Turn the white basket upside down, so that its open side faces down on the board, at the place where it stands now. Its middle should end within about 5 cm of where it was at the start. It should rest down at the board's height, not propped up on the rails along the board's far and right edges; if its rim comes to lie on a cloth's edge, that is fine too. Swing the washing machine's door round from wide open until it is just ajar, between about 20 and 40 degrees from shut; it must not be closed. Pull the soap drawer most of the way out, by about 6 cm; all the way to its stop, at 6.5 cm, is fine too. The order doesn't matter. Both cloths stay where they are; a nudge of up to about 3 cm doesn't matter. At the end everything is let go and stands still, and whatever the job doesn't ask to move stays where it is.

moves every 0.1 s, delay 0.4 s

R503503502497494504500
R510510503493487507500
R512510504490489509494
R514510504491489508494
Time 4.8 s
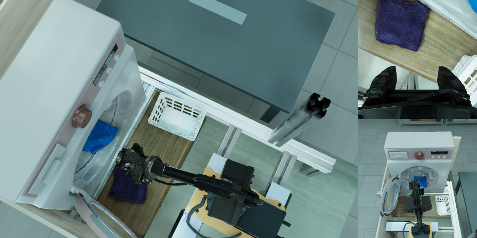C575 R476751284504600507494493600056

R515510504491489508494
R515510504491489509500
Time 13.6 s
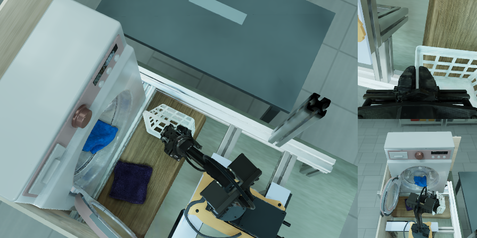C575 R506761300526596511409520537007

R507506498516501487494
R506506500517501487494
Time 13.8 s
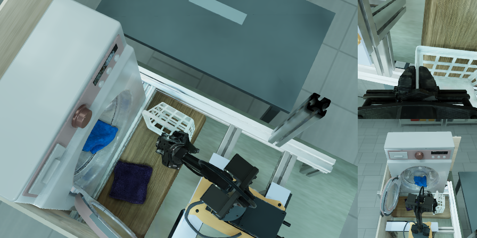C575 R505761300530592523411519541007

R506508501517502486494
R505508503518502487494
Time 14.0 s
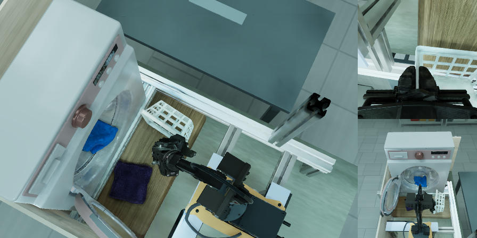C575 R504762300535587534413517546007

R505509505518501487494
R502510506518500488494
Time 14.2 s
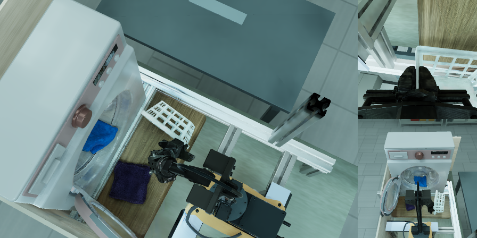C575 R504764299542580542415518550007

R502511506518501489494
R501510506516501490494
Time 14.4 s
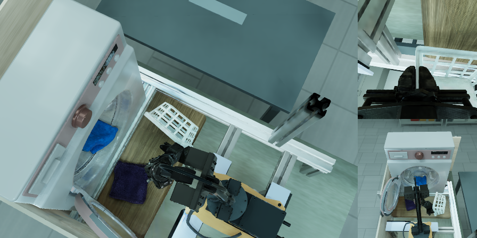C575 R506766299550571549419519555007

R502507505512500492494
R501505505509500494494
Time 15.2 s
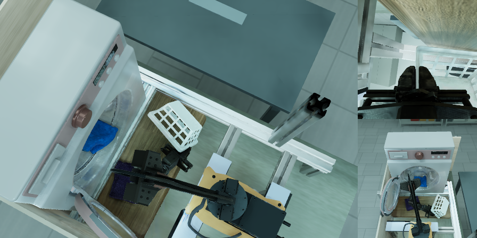C575 R508775301566539565427513567007

R500499503502499497494
R500497502
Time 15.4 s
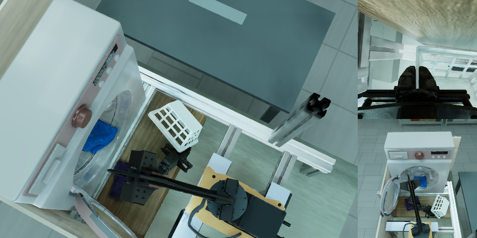C575 R508776301567535566427511568007

R500497503
R501497503
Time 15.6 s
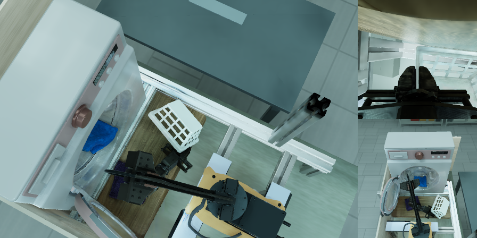C575 R508777301568530567428511568007

R500497502
R500498502
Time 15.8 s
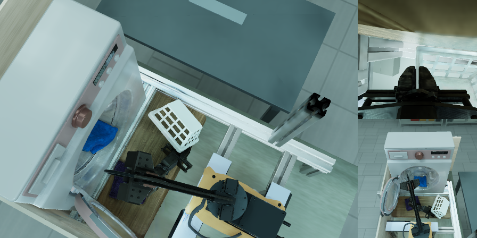C575 R508777301568529567428511568007

R500498502
R501499501
R500499500
hold
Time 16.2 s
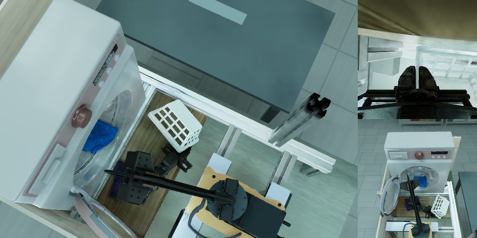C575 R508777302568529567428511568007

R500499501500500500518
R500499501500500500518
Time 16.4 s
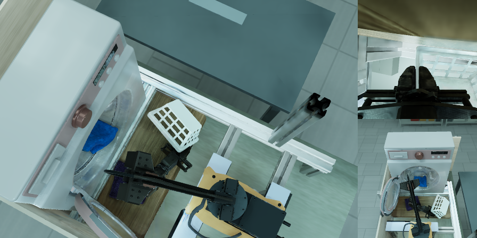C575 R508777302567529568427511567007

R500499500500500500513
hold
hold
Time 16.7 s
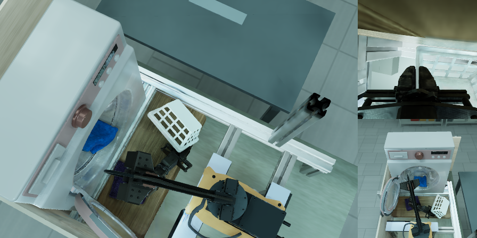C575 R508777302567529568427512567009

hold
hold
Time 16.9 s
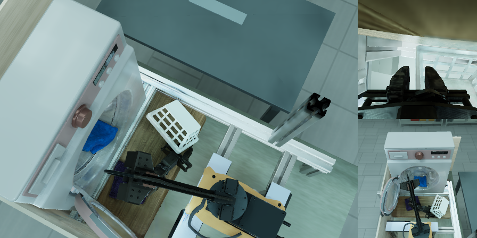C575 R508777302567529568427512567023

R497504497495500507500
R493508494489500513500
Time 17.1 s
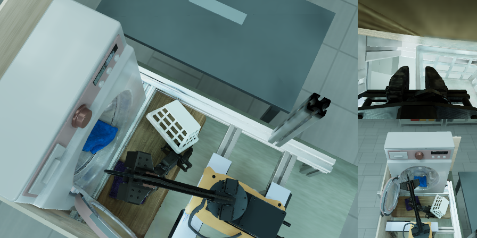C575 R508777302567529568427512567023

R490509492486500516500
R491508492487500515500
R491509491489501513500
R491509490490501511500
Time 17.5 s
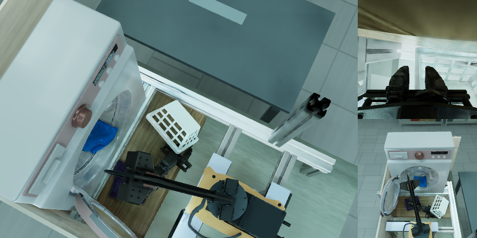C575 R507778301566534567426510567023

R492506489491502510500
R491502488493502508500
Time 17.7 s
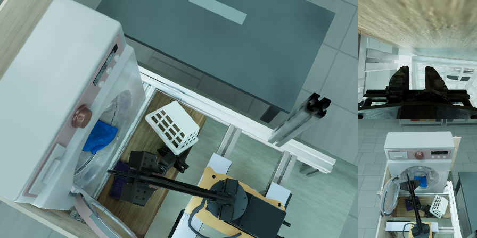C575 R504780300560548564424508565023

R491501486492502509500
R491501484491503510500
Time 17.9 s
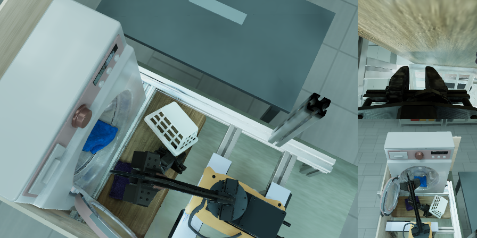C575 R501782299555557561423506564023

R493501484490503511500
R493502484489503512500
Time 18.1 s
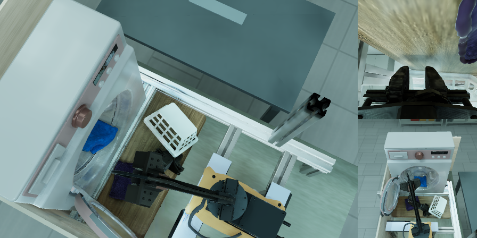C575 R499783298551563558422505562023

R496501487491503510500
R497494488490504512500
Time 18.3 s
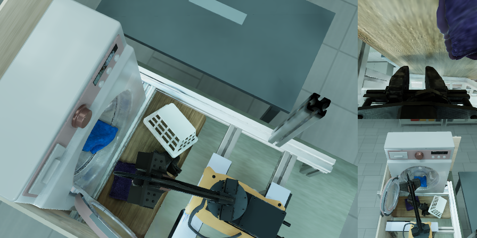C575 R497783296546569555421504562023

R496488486487504514500
R497490491492504510500
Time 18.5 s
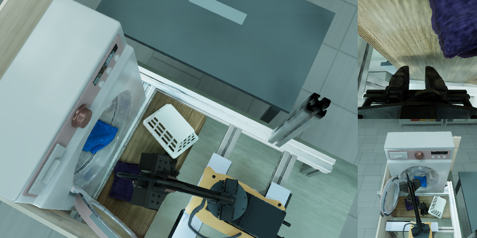C575 R495784293541576550421502561023

R501497496498505504500
R502501497499504502500
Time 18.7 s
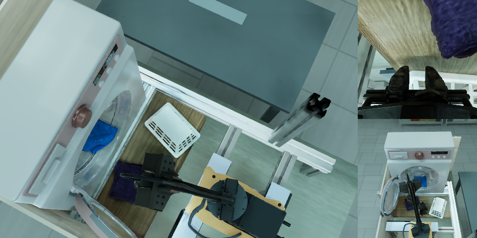C575 R494784291535582545420501560023

R502500497499503502500
R502501497498504501500
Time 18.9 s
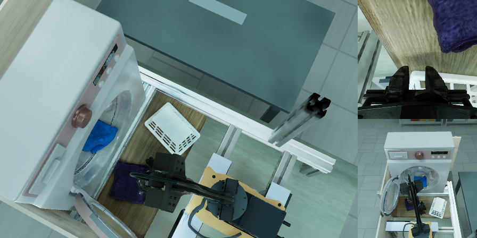C575 R492781289528587539419499559023

R501500497499503501500
R501501497499503501500
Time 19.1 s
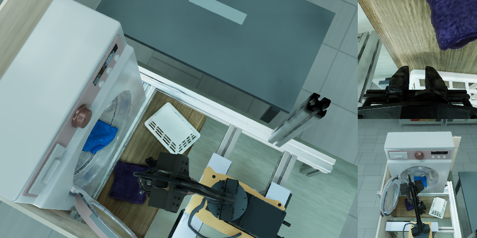C575 R492780289527588539420499560023

R500500499
hold
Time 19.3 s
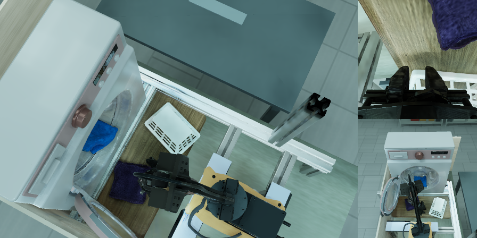C575 R493781288527588538420499560023

hold
hold
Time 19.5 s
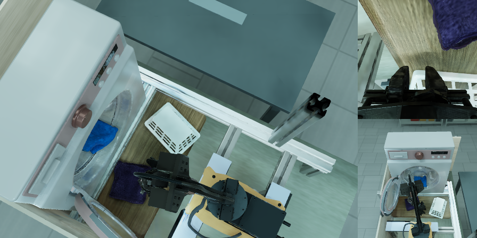C575 R493781288528588538421499561023

hold
R496486498501499504500
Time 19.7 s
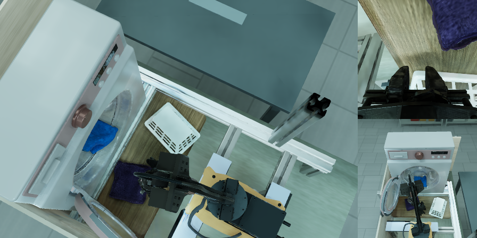C575 R493781288528589537421499562023

R494474496502498507500
R488459495504495511500
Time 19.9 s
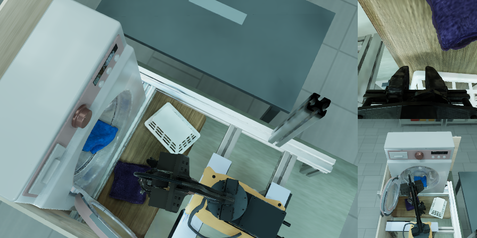C575 R493781288528589537422499562023

R485451492505493513500
R482446490506493515500
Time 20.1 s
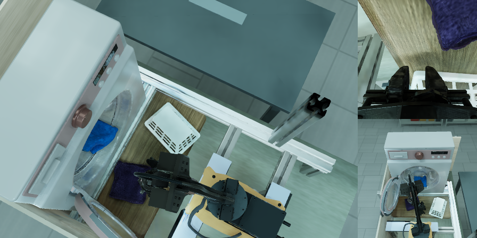C575 R493780288527589537422498562023

R482445489506493516500
R479445489506492517500
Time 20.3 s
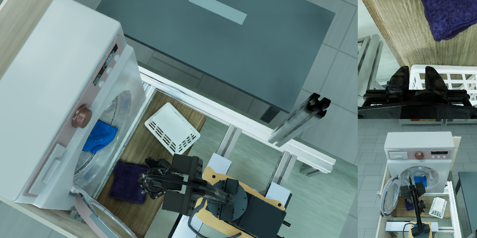C575 R491774287520590538422492562023

R478444488506492518500
R477445487506492519500
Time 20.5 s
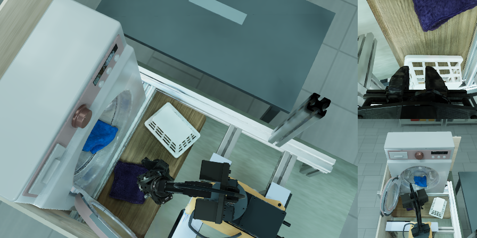C575 R488763286510590542421482558023

R477445486506492519500
R478446487507491518500
